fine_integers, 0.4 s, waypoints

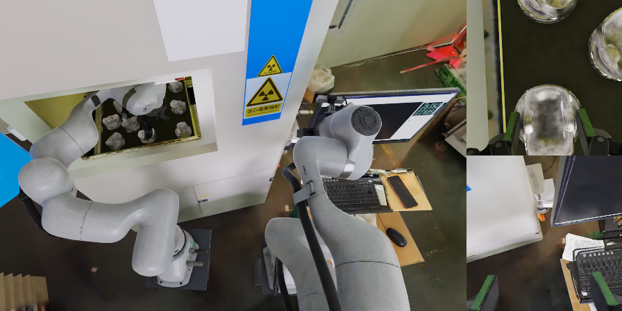R 349 -279 626, 46 1 -89, 3 -100 0, 86. L 485 430 376, -14 35 -93, 96 29 -4, 56. Camera -154 7 1365, 48 0 -88, 5 -100 2
34884,-27894,62586,-30417,-374,-7481,8560,48488,43047,37649,-16803,-22431,-2819,5625

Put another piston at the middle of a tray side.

34883,-27894,62589,-30416,-373,-7481,8560,48267,43003,37418,-16852,-22470,-2907,1550
